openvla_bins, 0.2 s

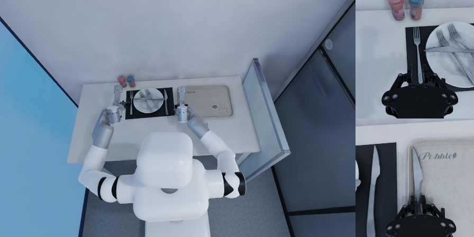R 21 -95 1344, -3 -28 96, 100 -4 2, 13. L -337 -104 1245, -1 -34 94, 100 -3 0, 21. Camera 1165, -1 -47 -88

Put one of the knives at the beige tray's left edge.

128 128 128 128 129 129 93 128 128 128 128 128 128 75
